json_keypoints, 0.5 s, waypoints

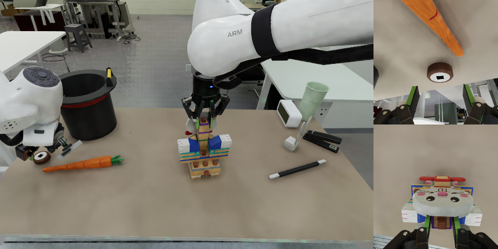R 436 -53 171, 0 0 -100, 18 -98 0, 32. L 430 492 55, 17 47 -87, -94 34 0, 70. Camera -64 7 562, 78 -1 -62, -1 -100 1
{"right": {"points": [435.7, -53.2, 291.2, 431.0, -27.5, 171.3, 440.6, -78.4, 171.2]}, "left": {"points": [409.6, 435.2, 159.1, 388.3, 507.1, 55.2, 472.4, 476.2, 55.3]}}

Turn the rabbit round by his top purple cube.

{"right": {"points": [435.7, -53.4, 291.2, 429.6, -20.2, 171.3, 442.0, -85.7, 171.1]}, "left": {"points": [417.3, 451.4, 129.1, 395.6, 523.1, 25.3, 479.8, 492.9, 25.4]}}
